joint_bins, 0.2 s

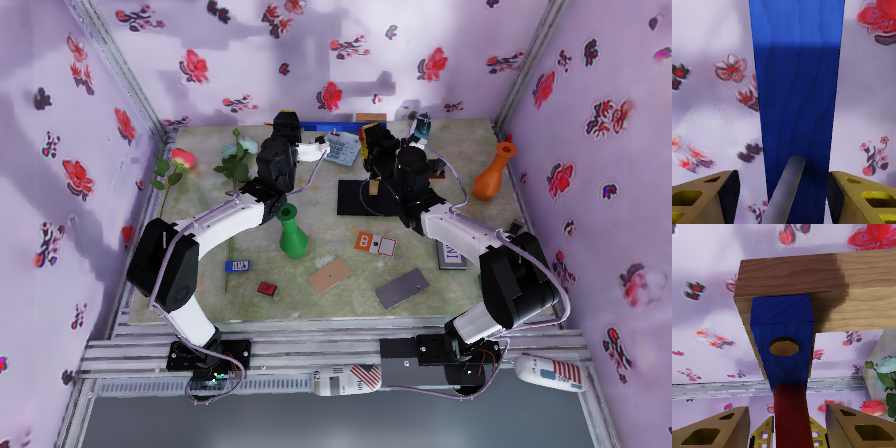R joints 27 85 53 33 0 92, 431 -92 300, 90 45 1, -1 3 -100, 37. L joints -35 97 68 30 -30 92, 478 88 305, 100 -7 0, 0 4 -100, 45. Camera -188 -22 942, 51 1 -86, -2 -100 -2

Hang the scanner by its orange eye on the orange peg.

128 128 128 128 128 128 100 128 127 127 128 128 128 125
